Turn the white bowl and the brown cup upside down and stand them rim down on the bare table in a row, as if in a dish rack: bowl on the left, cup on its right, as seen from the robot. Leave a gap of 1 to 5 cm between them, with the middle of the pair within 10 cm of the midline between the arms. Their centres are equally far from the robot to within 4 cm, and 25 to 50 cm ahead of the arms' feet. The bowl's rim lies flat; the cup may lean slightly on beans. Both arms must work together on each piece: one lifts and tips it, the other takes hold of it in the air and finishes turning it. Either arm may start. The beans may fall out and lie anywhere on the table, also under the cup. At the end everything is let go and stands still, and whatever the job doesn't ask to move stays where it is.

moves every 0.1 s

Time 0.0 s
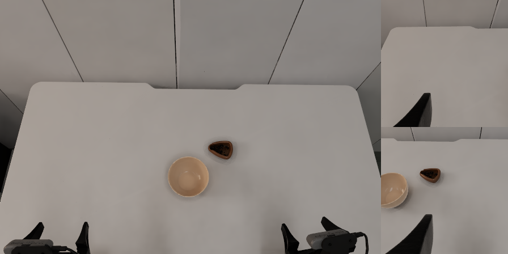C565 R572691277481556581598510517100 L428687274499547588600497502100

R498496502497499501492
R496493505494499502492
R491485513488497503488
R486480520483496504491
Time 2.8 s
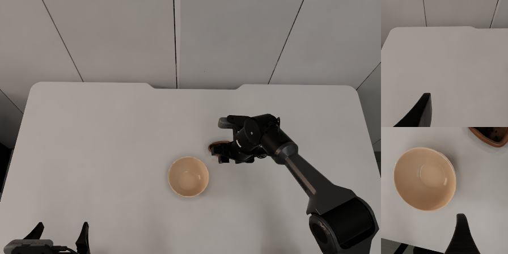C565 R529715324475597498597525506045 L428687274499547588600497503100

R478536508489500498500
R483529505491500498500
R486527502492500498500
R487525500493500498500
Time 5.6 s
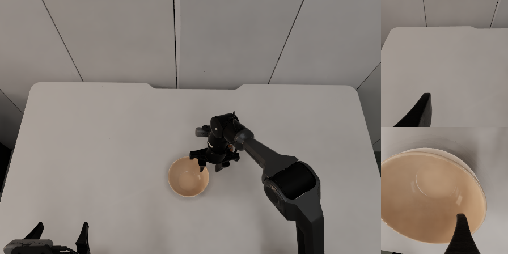C565 R518740324483595475598518501045 L427687274499547588600497503100

R500519492495499496500
R501517494497499497500
R500514496
R500512497
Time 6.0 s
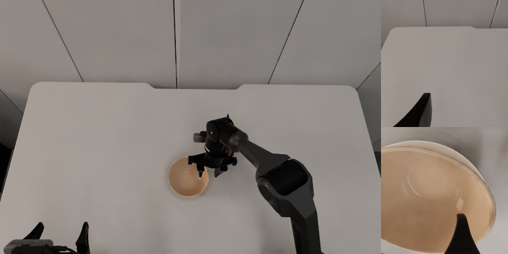C565 R518745321486595471599515501045 L427687274499547588600497503100

R501512498
R501512497
R502510497
R501510497
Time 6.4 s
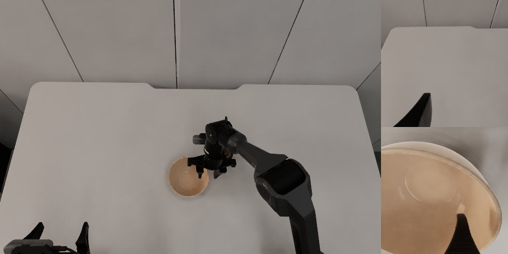C565 R518747321486595472599514501045 L427687274499547588600497503100

R501511497
R501510497
R501508498
R501505498
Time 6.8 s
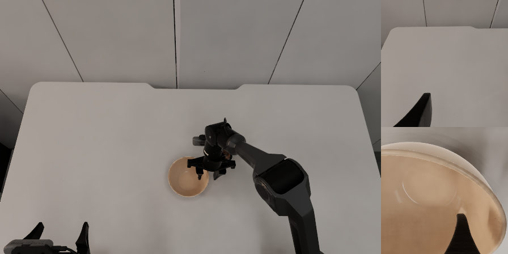C565 R518749320487595472599514501045 L427687274499547588600497503100

R501504499
R501504499
R502503499
R502503499
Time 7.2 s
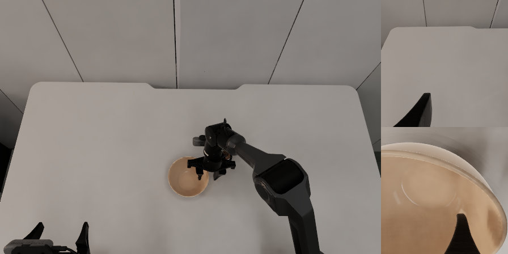C565 R518750320487595472599514501045 L427687274499547588600497503100

R501502499
hold
hold
hold
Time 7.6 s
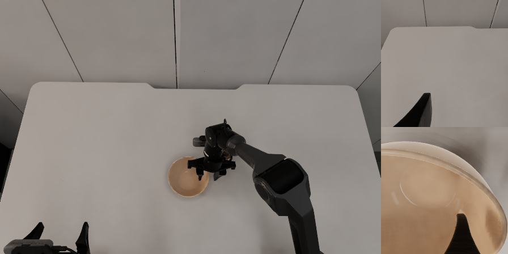C565 R518750320487595472599514501045 L427687274499547588600497503100

R500500500499500500460
R500500500499500500460
R500499500500500500471
R500499500500500500491
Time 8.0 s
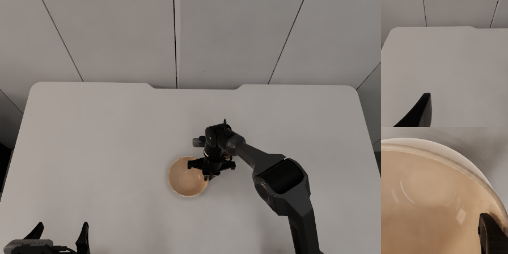C565 R518750320486595471599515502005 L427687274499547588600497503100

hold
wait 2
R501494502
R501488502499501501496
R501484505498500506496
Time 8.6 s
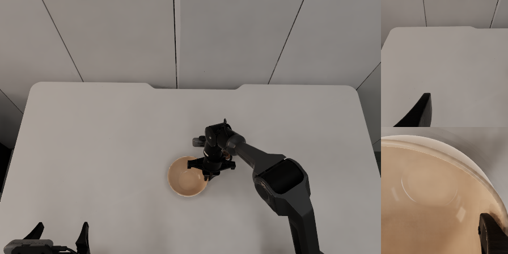C565 R518749320486595470599515501005 L427687274499547588600497503100

R500480507498498510496
R496481511499494517496 L497496508501499500500
R490484513501492522496 L493491515502497501500
R487486513503491523496 L490486527503496502500
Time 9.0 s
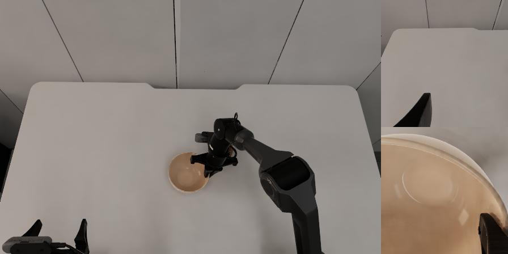C565 R517746322473590467595530504005 L426686277497546589600498504100

R486487512504492521496 L489482535504496502500
R487489510504493518496 L489481536505496502500
R488490511505493517496 L492481538506497502500
R488490512506493517496 L495482541506499503500
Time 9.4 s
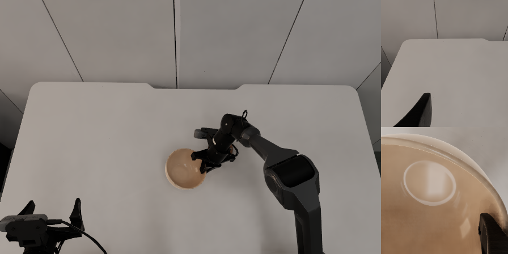C565 R513744324458585467587548512005 L422681288492543590600501508100

R488491512506494517496 L497482543506500503500
R491492510505496512496 L498486531505500502500
R491492511506496512496 L502487531506501502500
R490491512507496513496 L505488535506503503500
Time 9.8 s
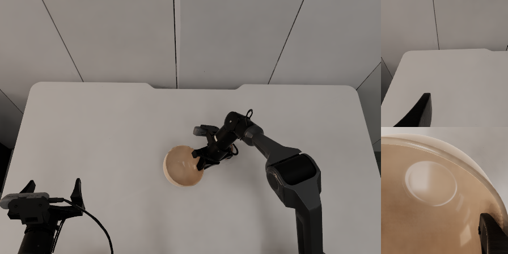C565 R510742327448579468579558517005 L422678299492539592600504507100

R489489515508495515496 L508487542507504503500
R492491512507497512496 L507489531506503502500
R492490513508497512496 L512491530506505502500
R491489514509497513496 L517493533506507501500
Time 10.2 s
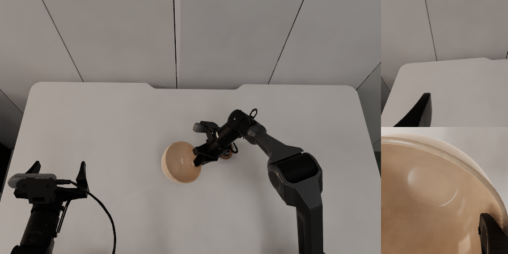C565 R508740330440574471570567524005 L424677310495535594600507503100

R491489516510497514496 L521494539506509501500
R493491513508498511496 L516494529505506501500
R494491514509498511496 L519496527505508500500
R493489516510498512496 L525498528505510499500
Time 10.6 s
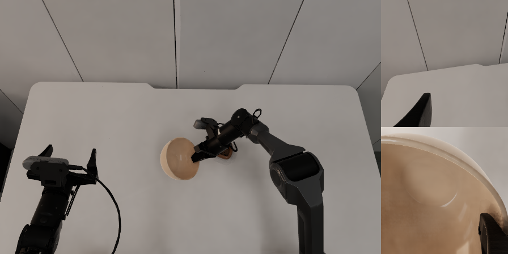C565 R506738333432568474561573530005 L430678320502532595599509495100

R492488519512498513496 L531500533505512499500
R494490515510499510496 L523498524505509499500
R494488517511499510496 L525500521504510498500
R495487518512499511496 L530505521503512496500
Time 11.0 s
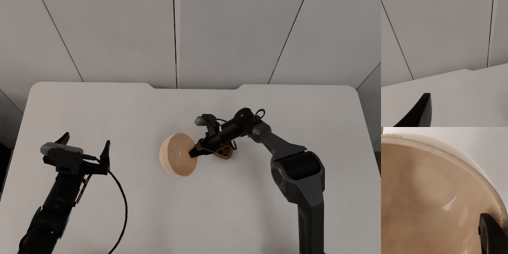C565 R504736336425563479553576538005 L437682328513531594598508484100

R494485521514499512496 L537507523503514495500
R496488517511500509496 L528503517503511496500
R496487518512500509496 L529506514502511496500
R496486520513501510496 L532507513502512494500
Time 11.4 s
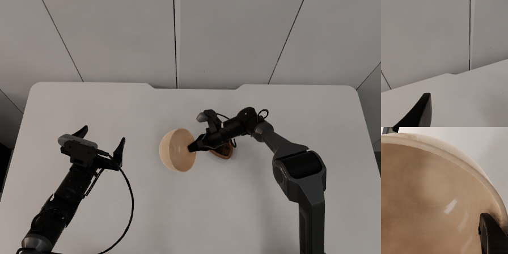C565 R502733341419557484545577546005 L446687334526530592596505471100

R496484522515501512496 L538511513501514494500
R498483525517501512496 L540513510500515492500
R499482526518502512496 L541514507500516492500
R499483524517502510496 L537513505500515492500
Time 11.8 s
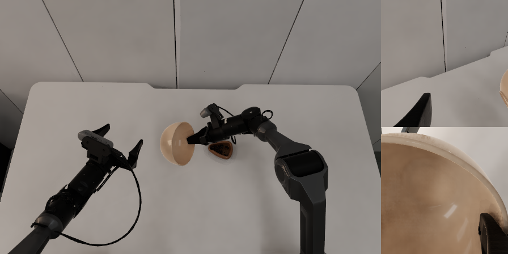C565 R502729347413548493536574557005 L458694337543530585590498456100

R500482526518503510496 L538514501499515491500
R501482526518503509496 L537513499498515490500
R502482525517503509496 L534512498498513490500
R502483523516503508496 L528509497498512491500
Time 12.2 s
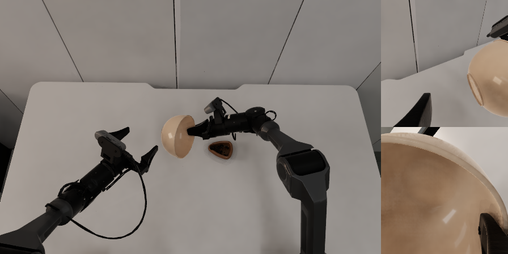C565 R502726353408540503532567567005 L469701336558528577581488443100

R502484520514503506496 L523506497498510492500
R502485517512503505496 L519504497499508493500
R502487515511503504496 L516503498499506494500
R503488514510502504496 L514502498499505495500
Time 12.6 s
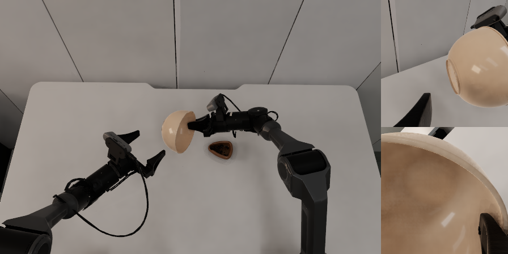C565 R502723357407535509531562573005 L475704335566526571575481437100

R503489512508502503496 L511501499500504496500
R503490511507502503496 L510500499500504496500
R502489510507502503496 L510500499500504496500
R502489511508502503496 L510500499499504496500
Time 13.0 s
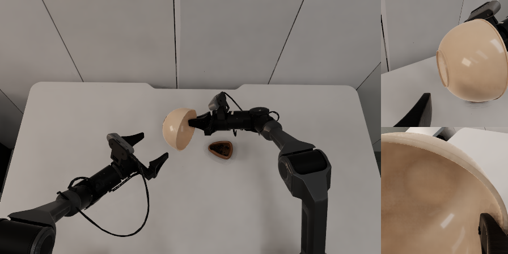C565 R502722359406533512530559575005 L477706334569525568572477435100

R502490510507502503496 L509500499499504497500
R502491508506501502496 L507498500500502498500
R502493507504501502496 L505497501
R501493506503501501496 L504496502
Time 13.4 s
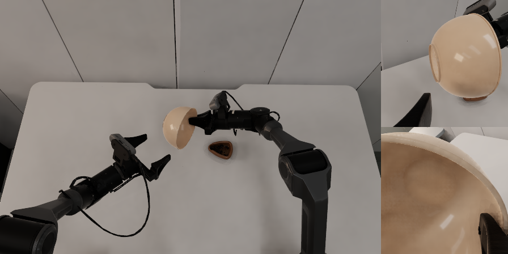C565 R503721360406532514530557576005 L479707333571525566570476433100

R501493505503501501496 L502496503
R501493505503500502496 L502496503
R501493504503500501496 L501497503
R501494503 L501498502
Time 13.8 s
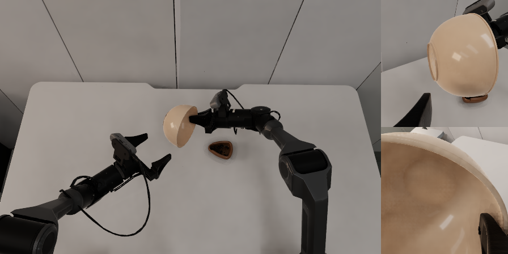C565 R503720362406531515531556577005 L479706334571524566570476433100

R500497500 L500498502
R499497499
R499498499
R499498499
R499498499
R499498499
hold
L501501504500501499500
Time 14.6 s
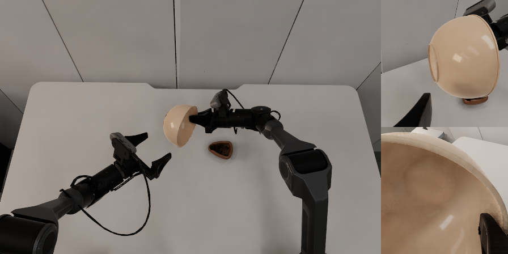C565 R503720362406530515530555577005 L479706334571524566570476433100

L503501507
L507502514
L510503519499502499500
L514505520
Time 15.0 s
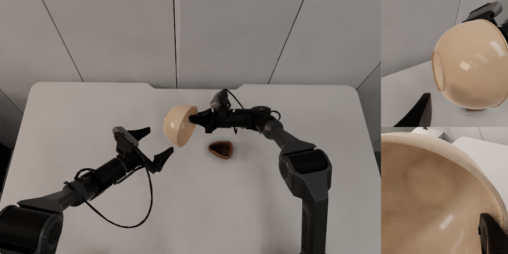C565 R503720362406530515530555577005 L481706340572522565569474432100

L515506518
L514507513499501500500
L508506508
L507505507
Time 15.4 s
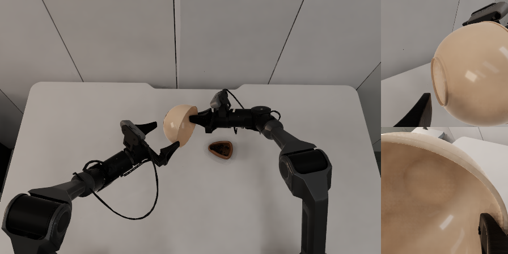C565 R503720362406530515530555578005 L486707344574521564568473431100

L507505507
L507505507
L507505506
L505505505
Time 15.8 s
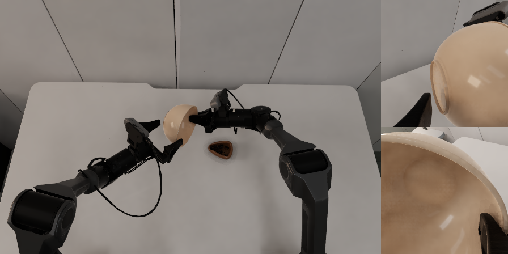C565 R503720362406530515530555578005 L488708346574521564567473431100

L505505505
L506504505
L504504504
L502503502499500502460
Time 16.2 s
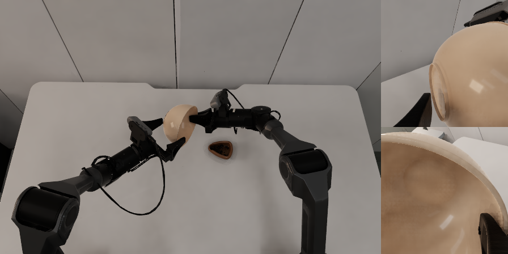C565 R503720362406530515530555578005 L490709348574521564568473431093

L500503501499500502460
L500503500500500501460
L500503500500500501460
L500503500500500501460
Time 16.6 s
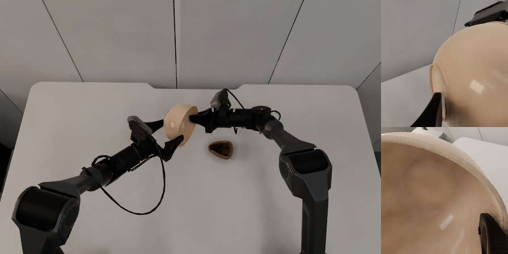C565 R503720362406530515530555578005 L490709348574522564568473431081

L500503500499500501460
L500503500
L499503500
L499503500
L499502500
L499503500
L500502500
L500502499
L500502499
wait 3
R500500500500500501529
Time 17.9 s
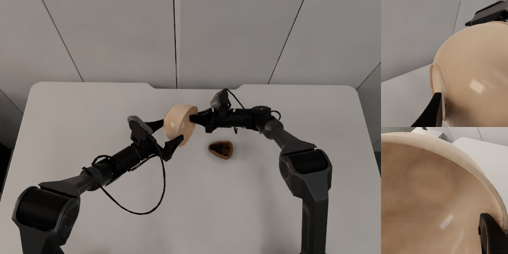C565 R503720362406530515531555577009 L490709348573522564568473432079

R500500500500500501529
R500500500500500500520 L500500499500500500460
R501502501 L501494499502501498460
R501503502 L501493499502501498460
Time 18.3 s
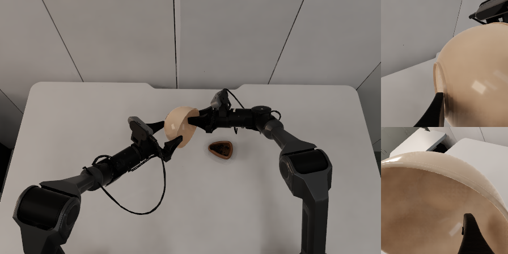C565 R503719362405529515529556578033 L489711348573525564569473432077

R501503502 L501493499
R501503501 L501494500
R506501500 L500495500
R511499499 L500496500
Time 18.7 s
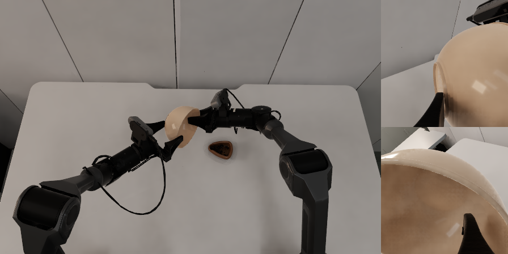C565 R503718362406529515530555578033 L490710348573523564568473432077

R521493495 L500497500
R529490490
R529482481498498497500 L498503501501499502490
R524476475498497496500 L497508502502499504490
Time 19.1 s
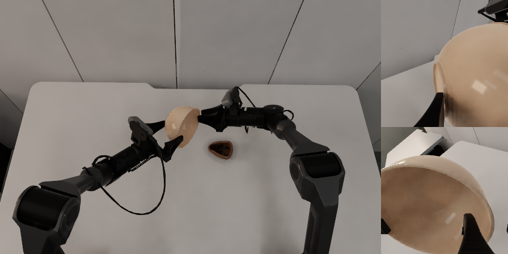C565 R512713360406531517532554578033 L490710348573523564568474431077

R515479477497497496500 L497508502502499504490
R510478474496497495500 L494514503504499507490
R509477470495497494500 L492520504506499511490
R508477469495497494500 L491523505507499512490
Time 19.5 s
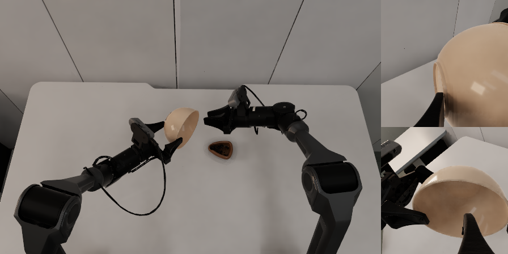C565 R515703353408536514533553578033 L489712348572525564569483429077

R509477468496498493500 L489524506509499515490
R510478466496499493500 L487525507510498517490
R509485472496500494500 L489521506508498514490
R508491478496500495500 L488522506509499516490
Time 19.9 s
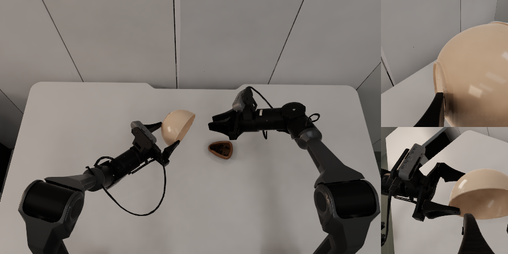C565 R518694344410542513535551579033 L487717349569528567570501428077

R508495482496500495500 L487523507510500519490
R506500487496500496500 L485525507512500522490
R504503491497500498500 L484525507513500523490
R503506495497500499500 L484525506513500523490
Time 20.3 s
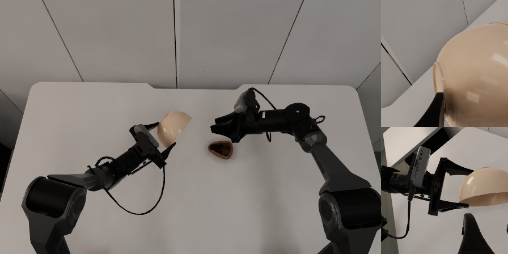C565 R519692342411544512536551578033 L483722350564532570565527429077

R502507496497500499500 L484524505512501523490
R502506496 L484524505512502523490
R502506496 L484524504511502523490
R502505497 L484523504511502523490
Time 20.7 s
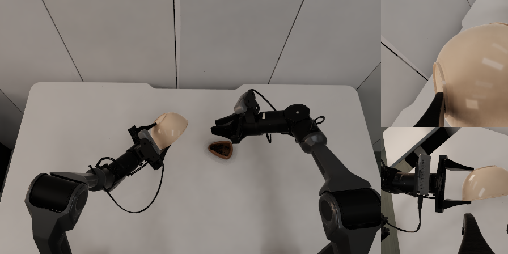C565 R519693341412545512537552577033 L480726351558536573553552433077

R501502498 L485523503510502524490
L485523503510503524490
L485523502510504524490
L485522501509504524490
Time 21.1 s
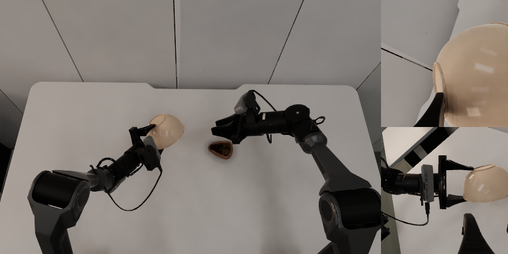C565 R520693341412546512537552577033 L476731352552540575530574440077

L485522501509504524490
L484522501508504524490
L485522500508505524490
L485523499507505524490
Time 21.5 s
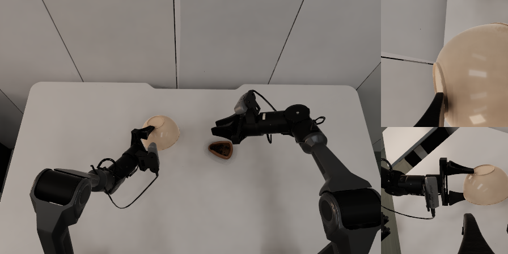C565 R519693341412545512537552577033 L474735352548543577509584447077

L485522499507506524490
L485523499506505523490
L486523498505505521490
L490520498502503514490
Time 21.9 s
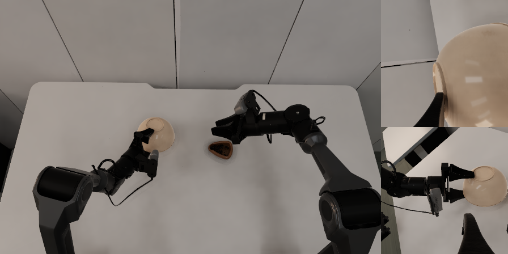C565 R519693340412545511537552577033 L471739352543547577486588455077

L492519498500501509490
L494518498499500505490
L495517499499500504490
L495515499499500503490
